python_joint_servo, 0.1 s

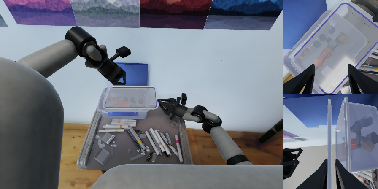R joints 9 21 -7 -100 102 47 -3, 521 -28 122, 57 82 -6, -9 -2 -100, 11. L joints -38 54 -32 -117 45 66 -23, 539 152 240, 33 -38 -87, -74 -67 1, 50. Torso joints 351. Base. Camera 63 60 629, 71 0 -71, 1 -100 1
right.servo_j([0.157, 0.359, -0.127, -1.742, 1.789, 0.819, -0.051])
right.gripper.move(0.011)
left.servo_j([-0.670, 0.940, -0.551, -2.048, 0.784, 1.151, -0.399])
left.gripper.move(0.050)
torso.move(0.351)
base.move(0.000, 0.000, 0.000)

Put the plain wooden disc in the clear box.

right.servo_j([0.155, 0.356, -0.127, -1.742, 1.787, 0.819, -0.055])
right.gripper.move(0.000)
left.gripper.move(0.051)
